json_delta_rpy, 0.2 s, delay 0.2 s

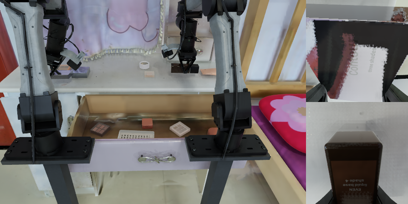R 415 -186 39, -1 -1 -100, 100 -3 -1, 31. L 352 337 54, -2 34 -94, -100 0 2, 59. Camera -411 -3 413, 84 -5 -55, -5 -100 3

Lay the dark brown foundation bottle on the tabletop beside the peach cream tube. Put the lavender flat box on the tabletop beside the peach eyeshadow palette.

{"right": {"position": {"x": 1.3, "y": -0.5, "z": -8.2}, "grip": 0.21}, "left": {"position": {"x": 0.5, "y": 0.7, "z": -7.8}, "grip": 0.49}}
